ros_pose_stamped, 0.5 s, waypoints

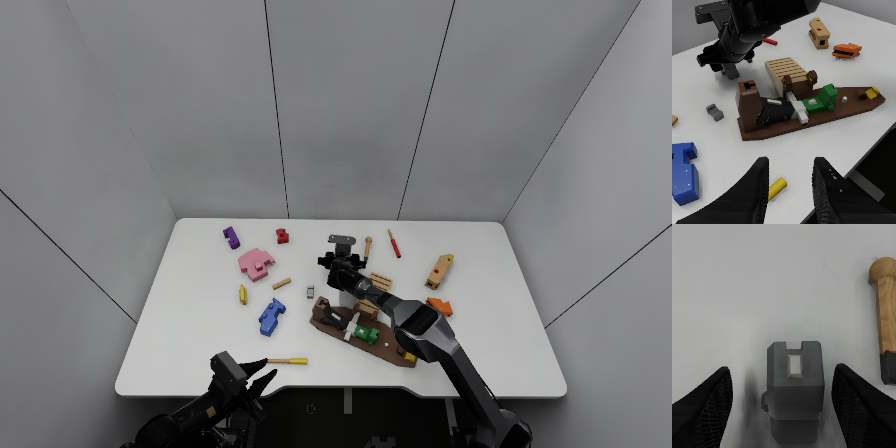R 522 17 43, 72 -6 -70, -9 -100 0, 54. L 124 185 216, 65 -62 -44, -69 -72 1, 22. Camera -101 59 970, 63 -2 -77, 0 -100 2
right_pose: {position: {x: 0.5223, y: 0.0169, z: 0.0434}, orientation: {x: 0.920, y: -0.040, z: 0.390, w: 0.016}}
right_gripper: {position: 0.0537}
left_pose: {position: {x: 0.1236, y: 0.1851, z: 0.2159}, orientation: {x: 0.788, y: -0.314, z: 0.490, w: 0.200}}
left_gripper: {position: 0.0220}

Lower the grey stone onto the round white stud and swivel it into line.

right_pose: {position: {x: 0.5396, y: 0.0112, z: 0.0259}, orientation: {x: 0.922, y: -0.041, z: 0.385, w: 0.018}}
right_gripper: {position: 0.0542}
left_pose: {position: {x: 0.1237, y: 0.1850, z: 0.2161}, orientation: {x: 0.788, y: -0.314, z: 0.491, w: 0.200}}
left_gripper: {position: 0.0206}
